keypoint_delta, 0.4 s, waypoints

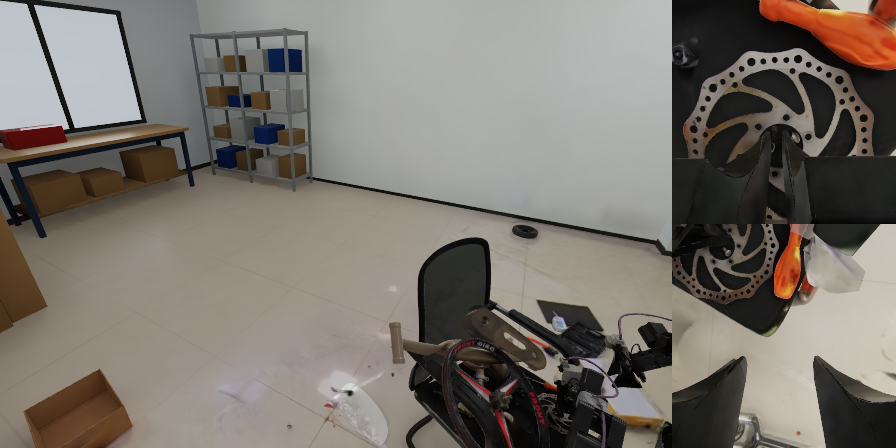R 959 972 796, -65 71 28, 40 1 91, 50. L 799 1094 782, 14 71 69, 98 1 -20, 8. Camera 1127, 0 43 90, 100 0 0

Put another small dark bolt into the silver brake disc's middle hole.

R500500500499500497503499505 L501497499494498504510498500
